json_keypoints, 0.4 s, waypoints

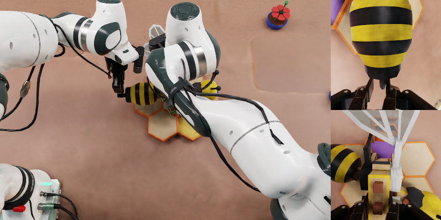R 342 -9 192, -1 3 -100, 50 -86 -3, 32. L 341 202 111, -43 3 -90, -90 2 43, 26. Camera -89 19 1042, 36 1 -93, 0 -100 -2
{"right": {"points": [343.0, -12.3, 311.5, 328.8, 14.0, 192.4, 355.2, -31.0, 190.8]}, "left": {"points": [392.1, 198.4, 219.4, 319.9, 202.8, 121.0, 361.1, 202.1, 101.3]}}

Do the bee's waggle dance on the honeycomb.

{"right": {"points": [339.9, -12.6, 303.8, 332.1, -3.5, 184.0, 342.2, -20.7, 183.7]}, "left": {"points": [352.1, 200.3, 217.4, 280.9, 188.9, 118.7, 322.2, 195.6, 99.0]}}
